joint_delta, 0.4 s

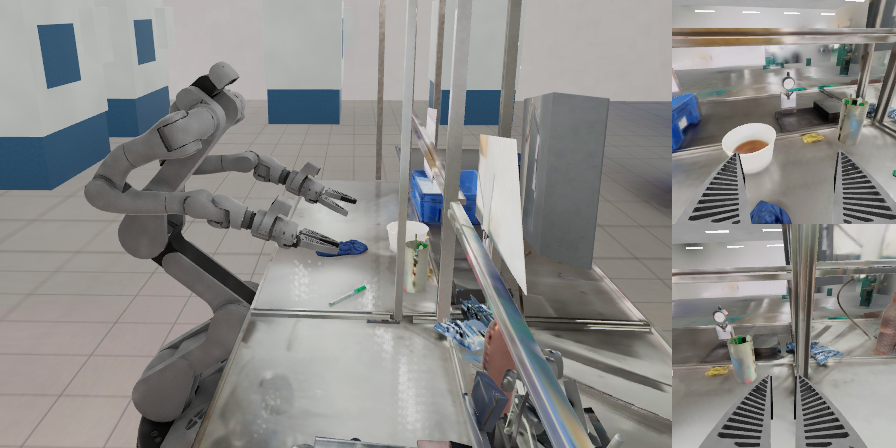R joints -117 0 -2 -158 -1 -19 1, 383 -204 194, 95 5 -31, 4 -100 -4, 29. L joints 111 4 -6 -159 -4 28 -8, 394 207 180, 92 -14 -36, -15 -99 -1, 119. Camera 557 -1764 837, -10 93 -34, 99 11 0

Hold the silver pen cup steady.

R579494454553466497478501 L395541518550499549469499
